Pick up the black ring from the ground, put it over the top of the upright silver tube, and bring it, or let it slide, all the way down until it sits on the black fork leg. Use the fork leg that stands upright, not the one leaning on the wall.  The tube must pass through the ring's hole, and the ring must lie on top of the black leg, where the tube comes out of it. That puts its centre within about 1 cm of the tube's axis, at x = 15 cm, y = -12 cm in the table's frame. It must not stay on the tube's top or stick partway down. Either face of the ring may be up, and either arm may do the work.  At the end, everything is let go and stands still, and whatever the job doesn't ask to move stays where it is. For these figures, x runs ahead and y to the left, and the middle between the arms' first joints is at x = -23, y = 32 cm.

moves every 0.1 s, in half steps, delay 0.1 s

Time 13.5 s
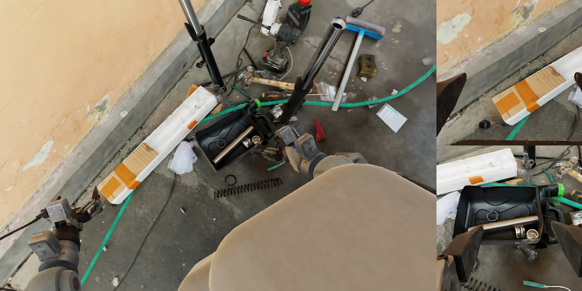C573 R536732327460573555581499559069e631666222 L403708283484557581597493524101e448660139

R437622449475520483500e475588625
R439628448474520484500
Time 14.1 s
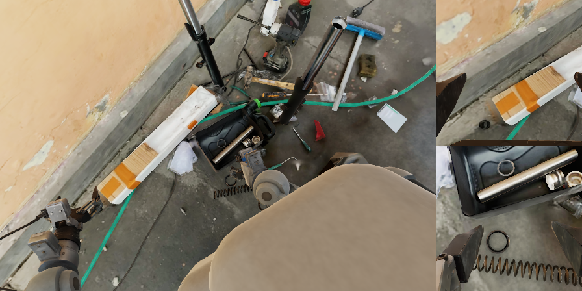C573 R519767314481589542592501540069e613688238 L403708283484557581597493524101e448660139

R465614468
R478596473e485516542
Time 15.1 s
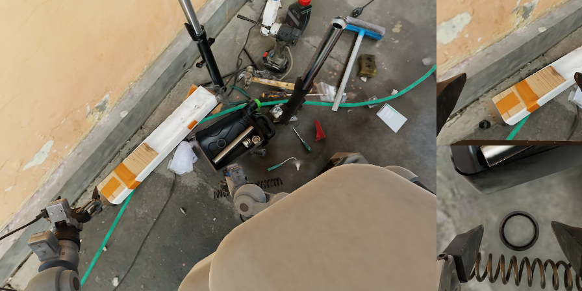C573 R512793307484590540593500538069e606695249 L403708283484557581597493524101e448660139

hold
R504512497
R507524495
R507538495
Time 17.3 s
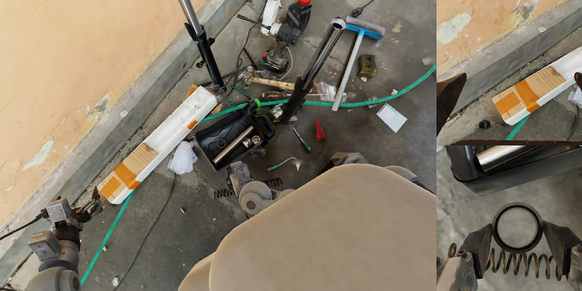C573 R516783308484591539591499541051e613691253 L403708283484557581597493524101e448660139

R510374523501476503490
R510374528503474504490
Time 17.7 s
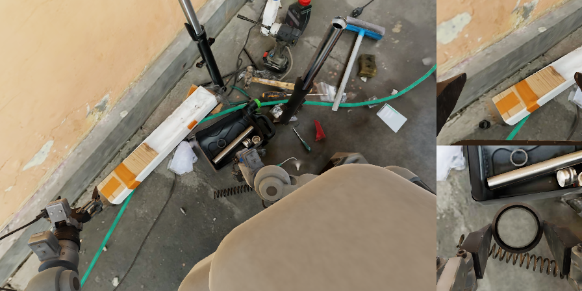C573 R520760311477591535583500556051e626683264 L403708283484557581597493524101e448660139

R517376532503468504490e571396650
R521374542506466501490
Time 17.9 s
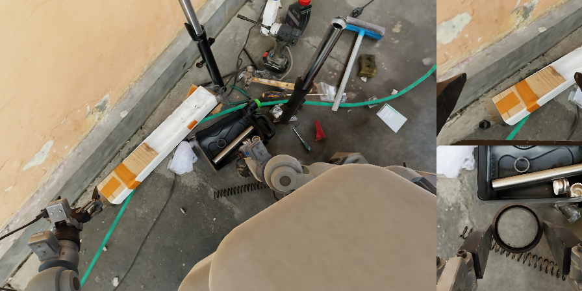C573 R522749313473591531576501564051e632675275 L403708283484557581597493524101e448660139

R517378532504464502490
R520378535504464502490e548316615
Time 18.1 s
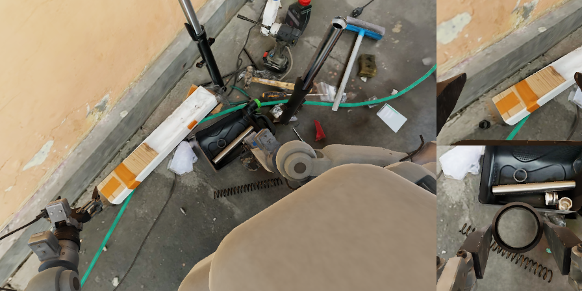C573 R524737316469591527568501573051e639661289 L403708283484557581597493524101e448660139

R524380540504464500490e540292591
R525382542506464501490
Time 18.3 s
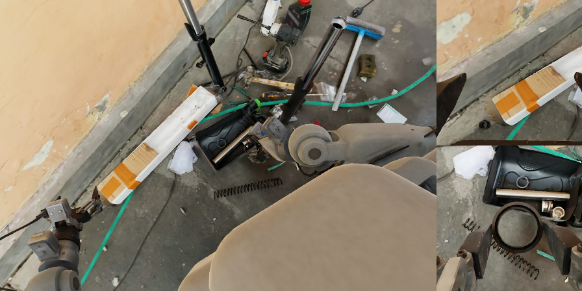C573 R527725319465591523558501582051e643643300 L403708283484557581597493524101e448660139

R529386540504466500490
R531386544504470500490
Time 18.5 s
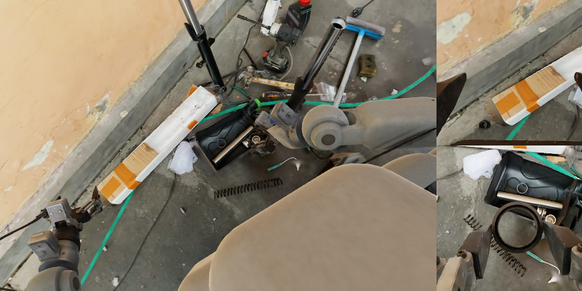C573 R529714321462591519547501588051e646621304 L403708283484557581597493524101e448660139

R532386546504472500490
R534390552505474498490
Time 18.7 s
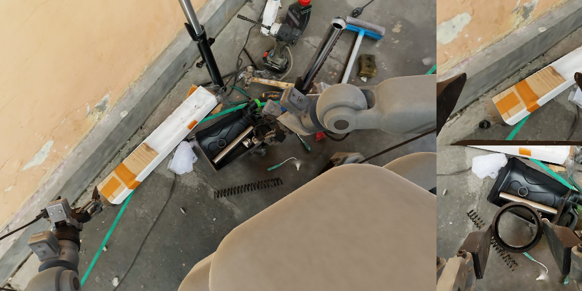C573 R532703324460590514536502593051e646599301 L403708283484557581597493524101e448660139

R537392555505478498490e451318425
R537392558504484500490e443336418
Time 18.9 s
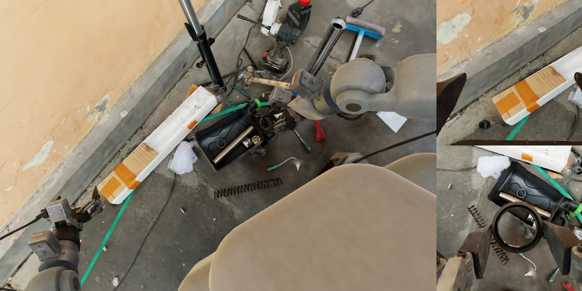C573 R535692327458590510527502596051e644581294 L403708283484557581597493524101e448660139

R544396559505488496490
R541394560
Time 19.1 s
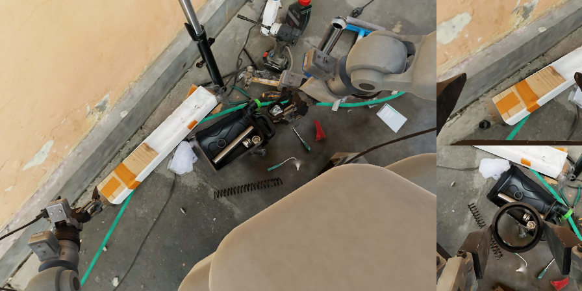C573 R539682331458590508521501598051e639566286 L403708283484557581597493524101e448660139

R542392562e458428429
R544396566e449426437
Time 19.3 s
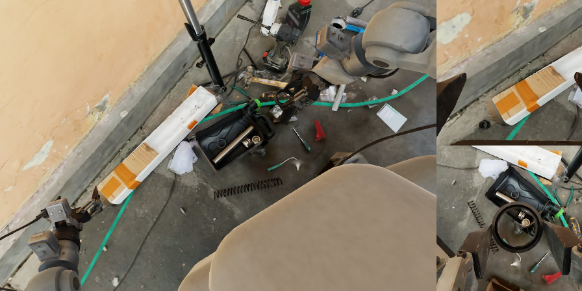C573 R543671336458591507519501598051e636559279 L403708283484557581597493524101e448660139

R549400566
R552406570
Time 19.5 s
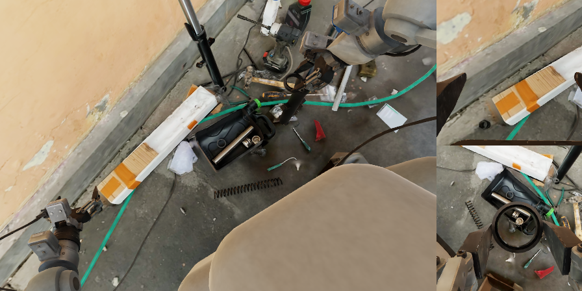C573 R547661341458591507519501598051e631553273 L403708283484557581597493524101e448660139

R553406575e463464481
R559416581e461466498
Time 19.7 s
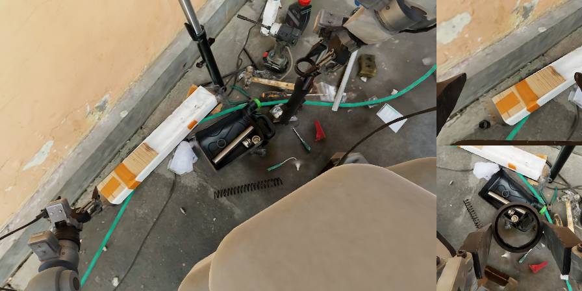C573 R552652347458591507519501598051e629550271 L403708283484557581597493524101e448660139

R567428583
R559456574
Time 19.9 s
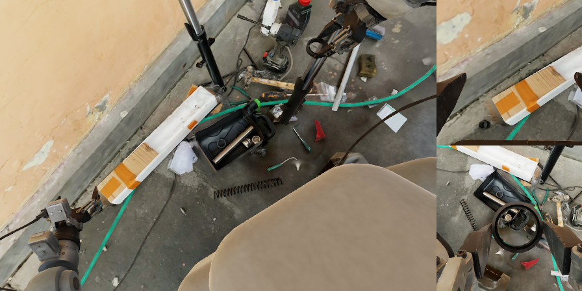C573 R558644354458591508519500598051e625547270 L403708283484557581597493524101e448660139

R544476559
R532490539
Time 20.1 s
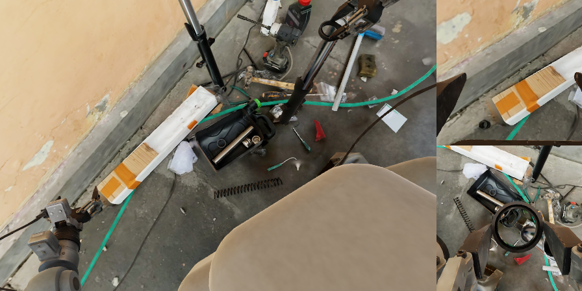C573 R563640361459591509520499598051e625547272 L403708283484557581597493524101e448660139

R524492528
R519500524
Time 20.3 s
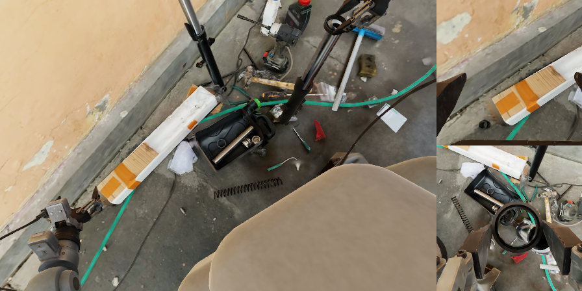C573 R566640364459591509520500598051e625547274 L403708283484557581597493524101e448660139

R516506522
R515506519
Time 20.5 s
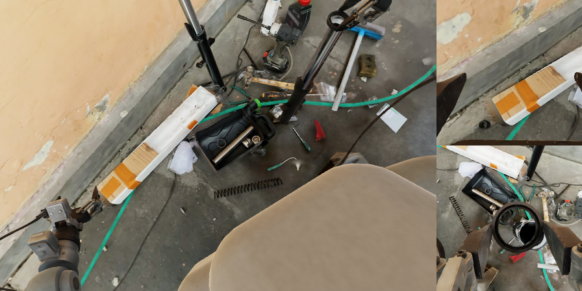C573 R568640366459591509520499598051e625548276 L403708283484557581597493524101e448660139

R512504515
R511504513
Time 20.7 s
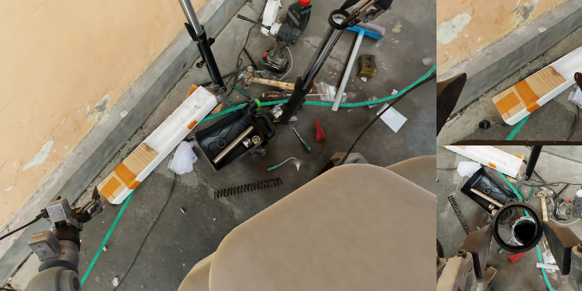C573 R569640368459591509520499598051e625548277 L403708283484557581597493524101e448660139

R509504509
R509506509
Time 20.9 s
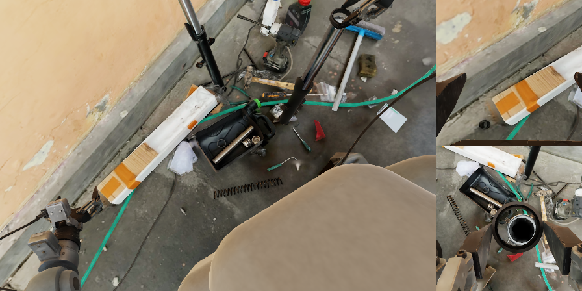C573 R570640369459591509520499598051e625548278 L403708283484557581597493524101e448660139

R509506509
R507506508
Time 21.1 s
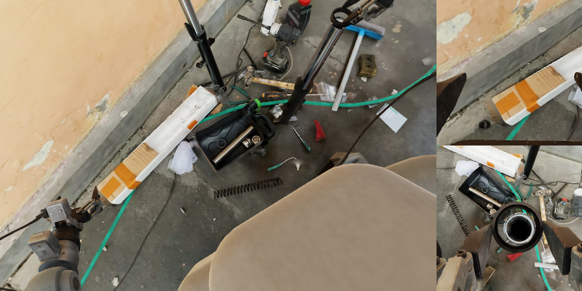C573 R570641369459591509520499598051e625549278 L403708283484557581597493524101e448660139

R503504506
R503502504
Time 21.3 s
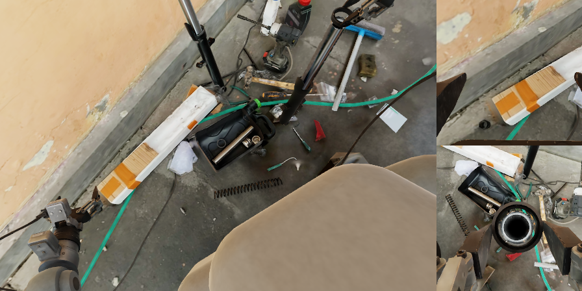C573 R571641370459591509520499598051e625549279 L403708283484557581597493524101e448660139

hold
hold
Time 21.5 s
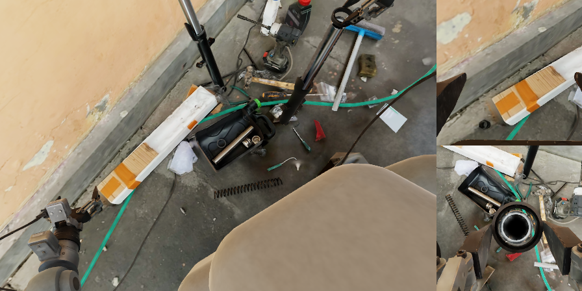C573 R571641370459591509520499598051e625549279 L403708283484557581597493524101e448660139

hold
R500506500
R501510498
R501510498
R499508497
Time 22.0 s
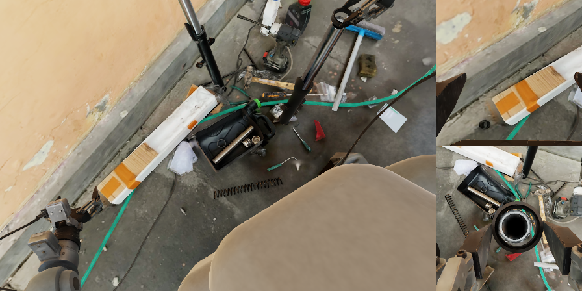C573 R571642370459591509520499598051e625549279 L403708283484557581597493524101e448660139

R498508499
R498506499
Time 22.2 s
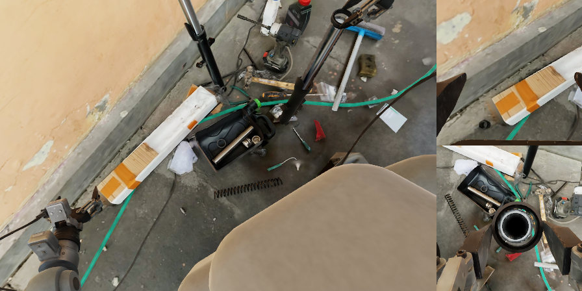C573 R571643370459591509520499598051e626549279 L403708283484557581597493524101e448660139

R498504499
hold
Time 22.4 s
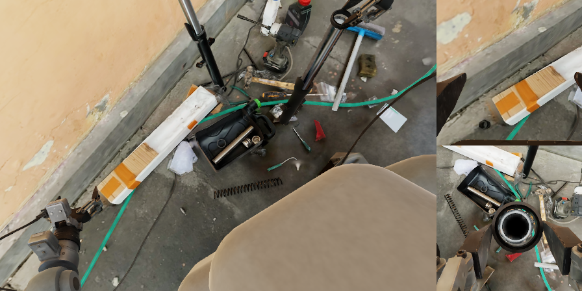C573 R571643370459591509520499598051e626549279 L403708283484557581597493524101e448660139

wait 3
R501502498
R499502497
R499506497
R500506500
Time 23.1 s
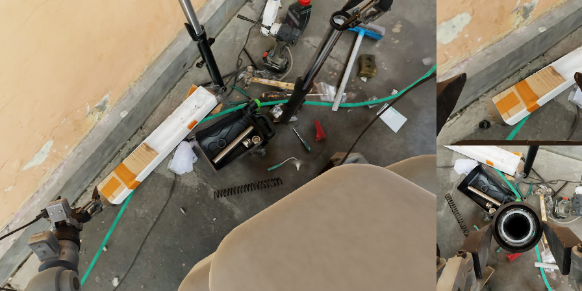C573 R571644370459591509520499598051e626550280 L403708283484557581597493524101e448660139

R500510500
R500510500
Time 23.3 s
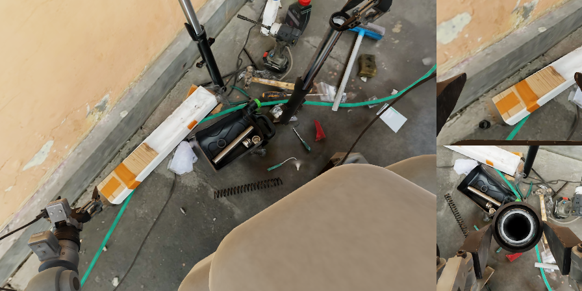C573 R571645370459591509520499598051e626550280 L403708283484557581597493524101e448660139

R501514498
R501514498
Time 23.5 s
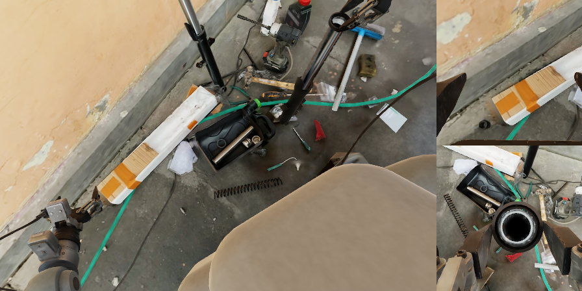C573 R571646370458590509520499598051e626550280 L403708283484557581597493524101e448660139

R501516498
R501510498
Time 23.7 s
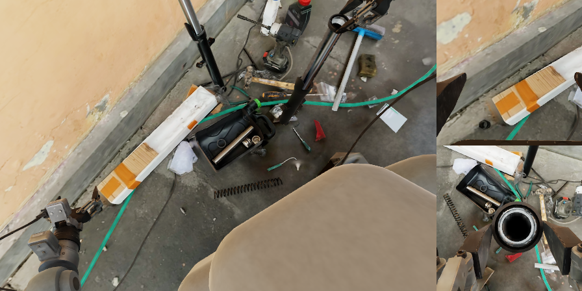C573 R571647370458590509520499598051e627550280 L403708283484557581597493524101e448660139

R501510498
R500512500
